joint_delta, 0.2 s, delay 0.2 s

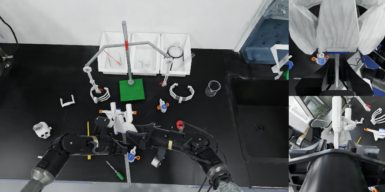R joints 22 103 -70 -82 -51 -67, 362 31 228, 28 94 -21, 60 -34 -72, 41. L joints -17 95 -68 -49 53 22, 326 63 165, 19 -68 -71, -33 -73 60, 5. Camera 170 -13 839, 47 2 -88, 4 -100 0

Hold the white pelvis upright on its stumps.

R500498499501497499459 L500500499501503501495
